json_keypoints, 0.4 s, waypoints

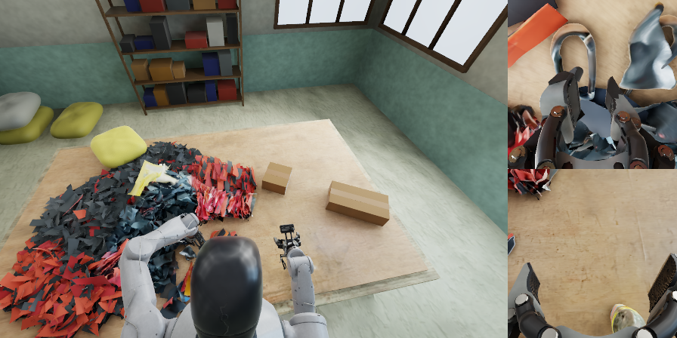R 457 -240 208, 81 13 -57, 15 -99 0, 121. L 478 283 48, 0 1 -100, -71 71 0, 23. Camera -44 -65 1324, 66 0 -75, 2 -100 1
{"right": {"points": [359.7, -255.6, 276.0, 446.2, -170.9, 207.6, 467.9, -309.9, 207.5]}, "left": {"points": [478.4, 281.7, 167.6, 463.2, 297.8, 47.7, 493.6, 267.4, 47.5]}}

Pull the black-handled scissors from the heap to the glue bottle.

{"left": {"points": [476.5, 281.0, 127.7, 461.4, 296.3, 7.8, 490.8, 266.8, 7.6]}}
